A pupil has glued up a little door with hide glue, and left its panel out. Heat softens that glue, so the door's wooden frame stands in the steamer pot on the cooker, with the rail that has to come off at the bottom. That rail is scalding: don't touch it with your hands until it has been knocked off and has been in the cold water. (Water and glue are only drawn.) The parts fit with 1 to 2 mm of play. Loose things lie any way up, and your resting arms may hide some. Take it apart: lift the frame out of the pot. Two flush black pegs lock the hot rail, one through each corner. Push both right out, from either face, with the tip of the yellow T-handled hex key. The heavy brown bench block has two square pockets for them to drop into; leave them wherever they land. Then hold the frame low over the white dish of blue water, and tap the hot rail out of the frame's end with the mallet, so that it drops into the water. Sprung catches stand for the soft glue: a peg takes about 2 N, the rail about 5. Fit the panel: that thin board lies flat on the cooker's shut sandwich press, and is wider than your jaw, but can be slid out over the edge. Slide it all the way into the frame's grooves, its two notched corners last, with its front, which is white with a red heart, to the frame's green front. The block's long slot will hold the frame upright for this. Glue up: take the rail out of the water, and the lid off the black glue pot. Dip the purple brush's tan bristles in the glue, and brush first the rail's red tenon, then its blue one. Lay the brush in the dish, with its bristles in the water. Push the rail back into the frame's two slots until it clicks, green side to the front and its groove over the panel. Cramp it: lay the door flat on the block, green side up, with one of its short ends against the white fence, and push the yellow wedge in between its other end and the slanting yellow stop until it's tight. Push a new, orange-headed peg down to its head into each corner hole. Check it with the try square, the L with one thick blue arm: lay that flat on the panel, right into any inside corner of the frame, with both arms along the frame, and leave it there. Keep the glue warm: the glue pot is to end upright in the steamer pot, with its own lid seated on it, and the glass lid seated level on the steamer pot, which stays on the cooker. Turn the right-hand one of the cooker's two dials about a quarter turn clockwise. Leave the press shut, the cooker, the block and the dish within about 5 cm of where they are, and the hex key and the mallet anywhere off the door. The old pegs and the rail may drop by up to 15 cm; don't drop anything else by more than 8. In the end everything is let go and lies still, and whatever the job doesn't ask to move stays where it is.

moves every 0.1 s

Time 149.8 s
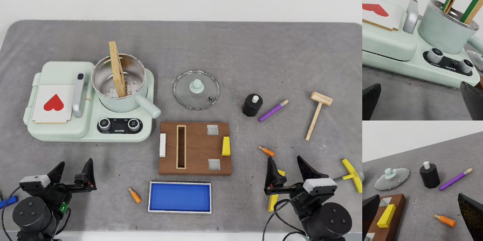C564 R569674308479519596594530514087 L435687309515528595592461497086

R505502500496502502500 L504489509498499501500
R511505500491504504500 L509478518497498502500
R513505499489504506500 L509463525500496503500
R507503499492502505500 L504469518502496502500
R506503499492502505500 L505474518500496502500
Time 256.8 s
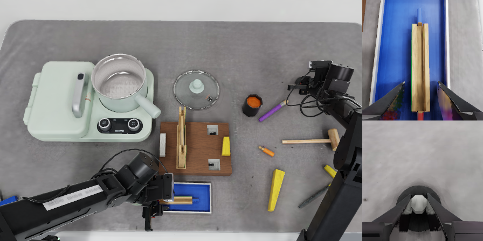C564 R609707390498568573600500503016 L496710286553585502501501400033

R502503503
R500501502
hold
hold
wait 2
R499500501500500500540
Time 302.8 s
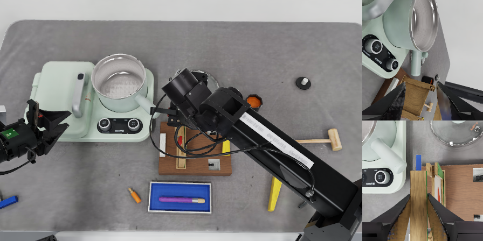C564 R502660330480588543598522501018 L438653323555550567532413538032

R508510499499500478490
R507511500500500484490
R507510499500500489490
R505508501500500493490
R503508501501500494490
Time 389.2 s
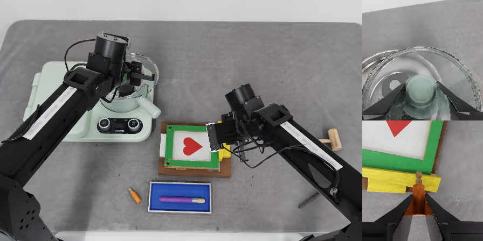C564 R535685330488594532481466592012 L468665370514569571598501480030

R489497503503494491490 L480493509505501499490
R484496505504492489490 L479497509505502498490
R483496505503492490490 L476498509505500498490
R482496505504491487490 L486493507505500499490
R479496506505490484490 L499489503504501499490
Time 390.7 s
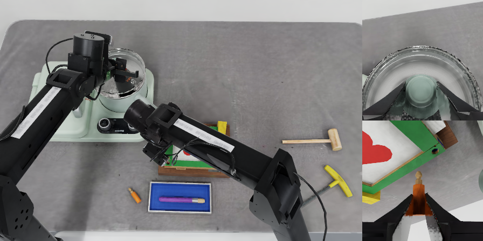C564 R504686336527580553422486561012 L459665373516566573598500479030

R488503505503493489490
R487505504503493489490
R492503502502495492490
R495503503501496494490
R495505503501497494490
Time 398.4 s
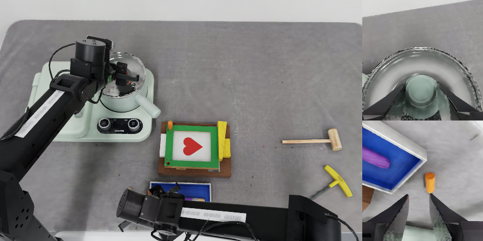C564 R481700286472588538419500441022 L459669373516566574598501479030

R494494495503494502500 L501503499
R495494496502495502500 L500503499
R495494496502494502500 L500503499
R496494497502495502500 L500503499
R496493500503497502500 L500503499
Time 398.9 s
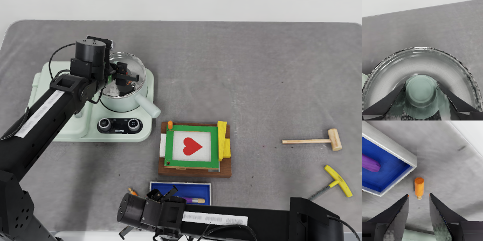C564 R479701283468588535425499434022 L459669373516566574598501479030

R497493502503499502500 L501503499
R498493503503500502500 L500503499
R499493503503501502500 L500503499
R498493503503501502500 L501503499
R498493503503500502500 L500503499
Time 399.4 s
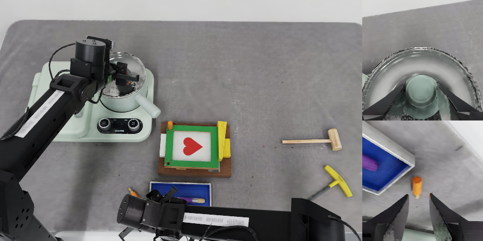C564 R479700282467587535425498433022 L459669373516566574598501479030

R499495504 L500503499
R500497503 L501503499
L500503499
L500503499
L500503499
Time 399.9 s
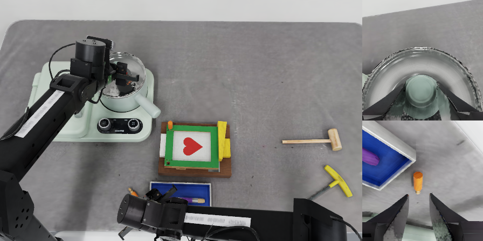C564 R479699283466587537425499434022 L459669373516566574598501479030

L501503499
L500503499499500500516
L500503499499500500516
L500503499499500500514
L499499499
L499498499
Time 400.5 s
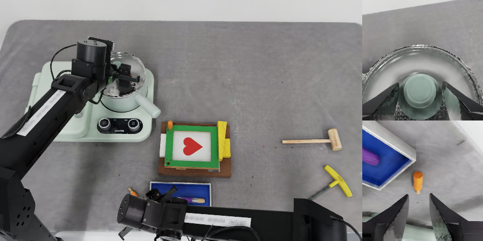C564 R479699283466586537425499434022 L460671373516567573598501478046

L499498499
L499498499
R496509504 L501484496500497500500
R493517508500501500500 L502470493499494500500
R494516507 L502471494500494499500
R493515506 L502476488499490499500
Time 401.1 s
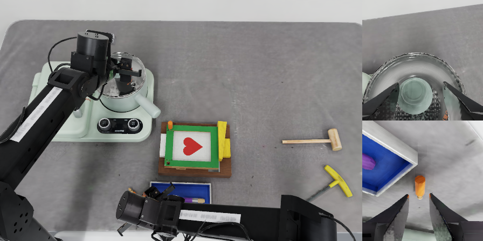C564 R477704286467586538424499435022 L461662371513567573599500483046

R492517506500500499500 L504479482497485499500
R492520507 L507482476496481499500
R491517507 L506488473497477499500
R494510504 L505501471496476499500
R496503500 L505506471496475499500
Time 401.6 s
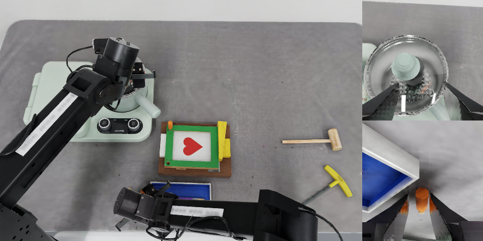C564 R475710289468587539424501435022 L466657359493571570599499511046

R497501499 L504512472497475499500
R498501498 L505519472497475499500
R498501498 L504525474497476499500
R498501498 L504527475497478499500
R499501498 L501519483499483500500
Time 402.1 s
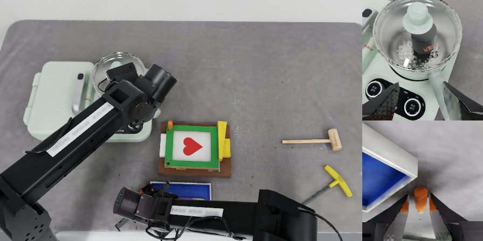C564 R474710289468586538424500435022 L471667346472575560591500542046

L501522485499485500500
L501526485499484500500
L502530483499485501500
L498519488499490502500
L497515493500493502500
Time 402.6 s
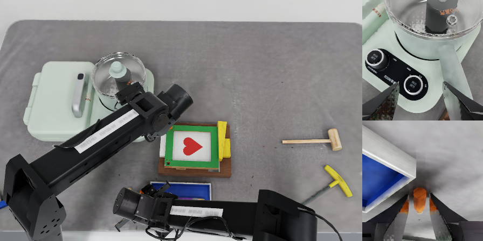C564 R474711289467587538424500435022 L473678339464577552582499558046

L496515495501493502500
L498518494500494502500
L498515495500495502500
L497511497501496502500
L497510497500497502500
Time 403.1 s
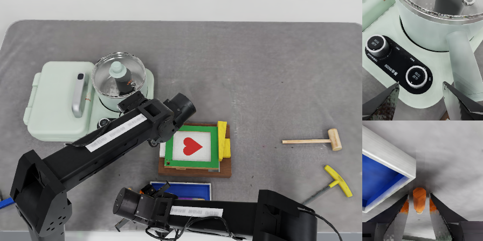C564 R474711289467587538424500435022 L473684337460578549578500563046

L497508498500497502500
L497508498500497502500
L498508497500497502500
L498509497500497503500
L497506498500498503500
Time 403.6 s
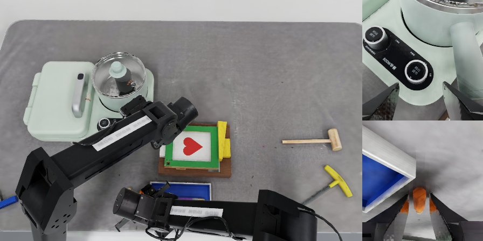C564 R474711289467587538424500435022 L474688336459578548575499566046

L495503499500499503500
L495500499
L495500500
L495500500
L496500500
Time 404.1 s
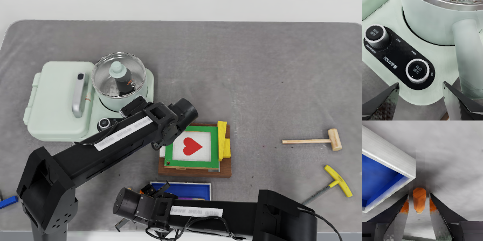C564 R474711289467587538424500435022 L474688336458578548575500566046

L496499500
L497500500
hold
hold
hold
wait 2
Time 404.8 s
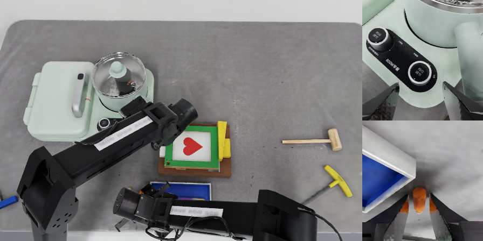C564 R474711289467587538424500435022 L473688336457577548575501566046

R500500500500500500478
R500500500500500500478
R500500500500500500488
R500500500500500500488
R500500500500500500488
R503489500498502501490 L496507504
R507479499496504503490 L492515509
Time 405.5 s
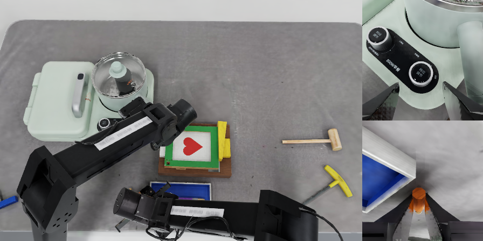C564 R475709288468587537424499435012 L472690336456577547575501567046

R514475499493508505490 L492516511
R518478500491512507490 L494515511
R525486498488514507490 L496512509
R526488497486515508490 L496512509
R525488498485516509490 L499507506
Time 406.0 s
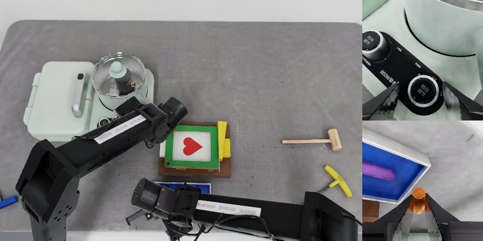C564 R485701286464589528415481451012 L468696340456576547574501567046

R524488498485517509490 L501503503
R523489498485517508490 L501503501
R522489498486516508490 L501503500
R521489498485516508490 L501503500
R519488499485516508490 L501502500
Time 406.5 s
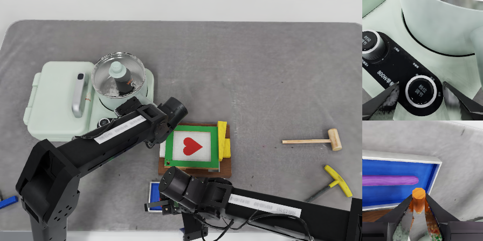C564 R496697285459590517410462480012 L468696341457576548575501566046

R517488500485516508490 L501502500
R517489500485516508490 L501502500
R515489501484516508490 L501502500
R514490502484516508490
R511490503484516508490
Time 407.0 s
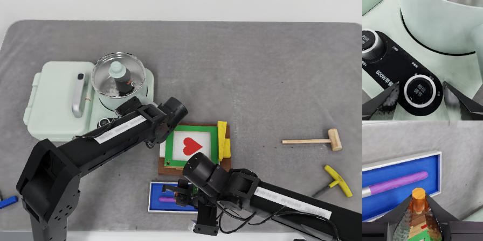C564 R504693285451587506414451512012 L468696341457577548575501566046

R510490503484515508490
R507490505484515508490
R506491506483515507490
R504492507483515507490
R502492508483515507490
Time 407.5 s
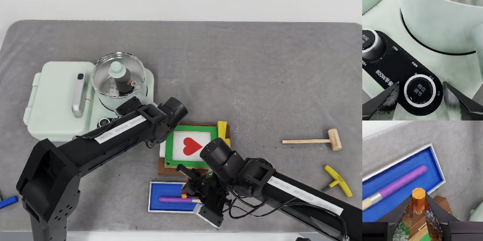C564 R507690287443582497425450544012 L468697341457577548575501566046

R499492510483514508490
R497491512483514508490
R494491514484514508490
R493491515484514508490
R492492516483514508490
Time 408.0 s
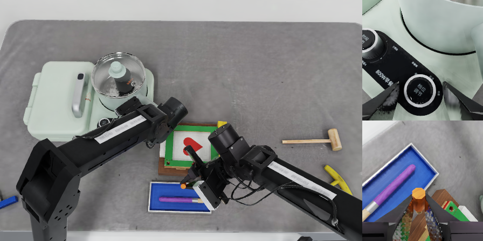C564 R506689293434575489442460571012 L468697341457577548575501566046

R490492517483513508490
R488493519483513508490
R488493520483513508490
R487493520483512508490
R486493521483512508490
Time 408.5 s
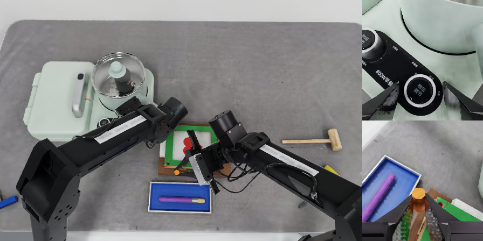C564 R501688301425564484461478590012 L468697341457577548575501566046

R491494514489508505490
R492494513490507505490
R491495513490506505490
R491496515490506505490
R494495510494504504490
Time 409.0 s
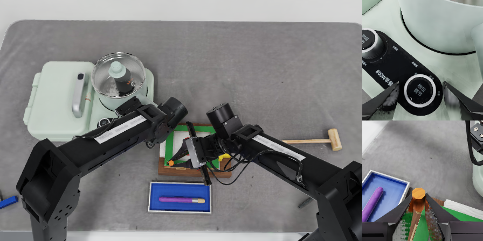C564 R498688306420557481472492596012 L468697341457577548575501566046

R496497508496504503490
R496499508496503503490
R496501509496503503490
R496500508496503503490
R495499509497503503490
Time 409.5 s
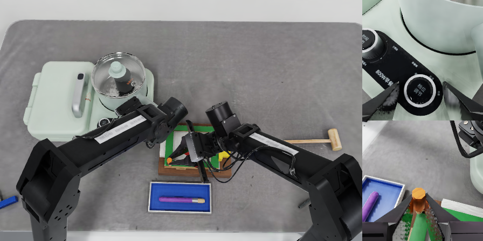C564 R496690309418553480476498597012 L468697341457577548575501566046

R496498508498503502490
R498497506
R499496504
R499496504
R499496504
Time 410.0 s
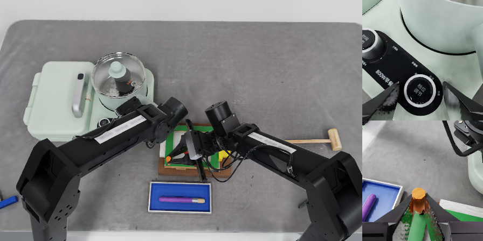C564 R496690310417552481477500597012 L468697341457577548575501566046

R499496504
R499497503
R500498502
hold
hold
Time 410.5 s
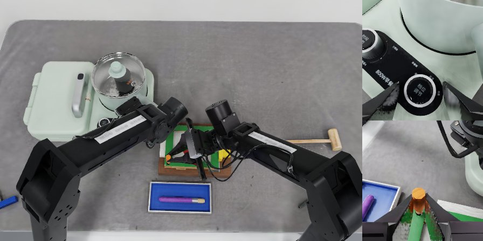C564 R496689310416552481478499598012 L468697341457577548575501566046

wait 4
R500501499499499501490
R501502499
R500503499
R500505499499499501490
R500505499
R501505498
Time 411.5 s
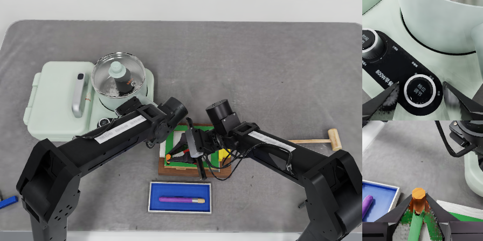C564 R496690311416550481478500597012 L468697341457577548575501566046

R501507498
R501509498
R501510498
R501510498
R501509499
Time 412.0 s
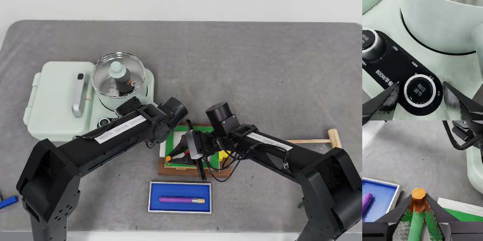C564 R496692310416550480477500597012 L468697341457577548575501566046

R501509499
R501510499
R502510499
R502511500
R502513500
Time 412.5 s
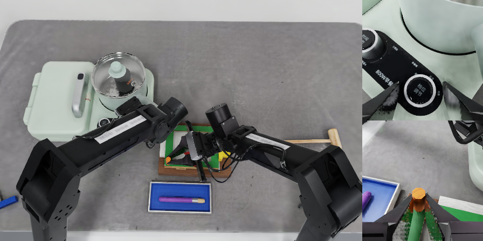C564 R495694310415549480477500597012 L468697341457577548575501566046

R502512499
R502508499
R503508499
R503508499
R503508499
R503508499
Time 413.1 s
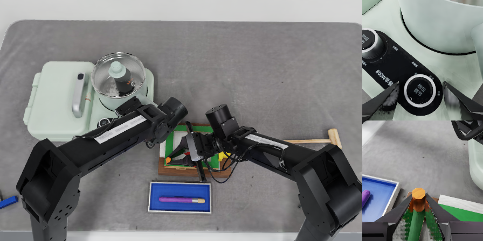C564 R495695310415548480476499597012 L468697341457577548575501566046

R502507499
R502507499
R502507500
R502506500 L500500500500499500460
R502506500 L500500500500499500460
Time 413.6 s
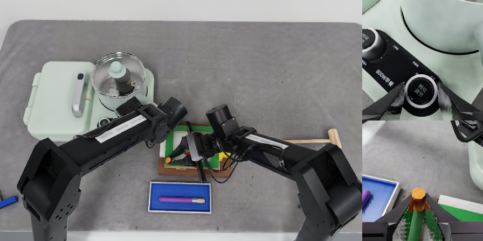C564 R496695310415548479476499597012 L468697341457577547575502566033

R502506500 L500498500501500500468
R502506500 L500497500501500500468
R502506500 L500498501501500500468
R502506500 L500498501501507500490
R502506500 L500497501502515500490
R502506500 L501497501501519500490
R502506500 L502498501501520499490
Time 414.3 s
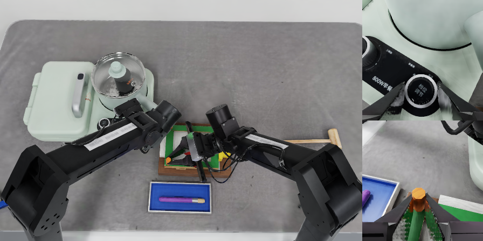C564 R496695310415548479476499597012 L469697341466577555586501551033

R502506500 L502498501501521500490
R502506500 L503497501501521500490
R502506500 L503497501501521500490
R502506500 L502497501501521500490
R502506500 L503498500500521500490
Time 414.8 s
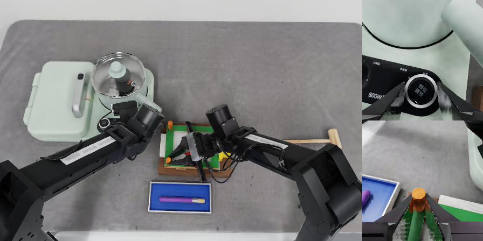C564 R496695310415548479476499597012 L469697341486577563598501521033

R502506500 L502498500500521500490
R502506500 L502498500501522500490
R502506500 L503498500501522500490
R502506500 L503498500501521500490
R502506500 L502498500501521500490
